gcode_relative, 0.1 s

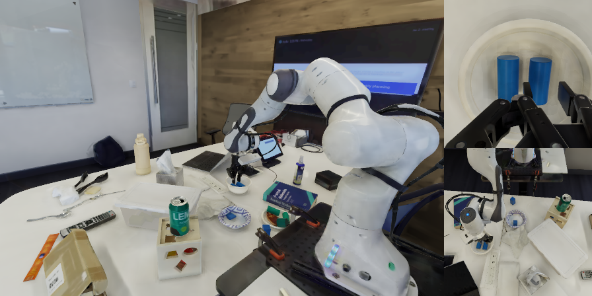R 640 -251 69, 1 -1 -100, 10 100 -1, 35. Camera -100 559 650, 69 -64 -34, -67 -74 4

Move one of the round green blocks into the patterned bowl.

G91 G1 X-11.7 Y0.5 Z8.1 A0.0 B0.1 C1.7 S34.9
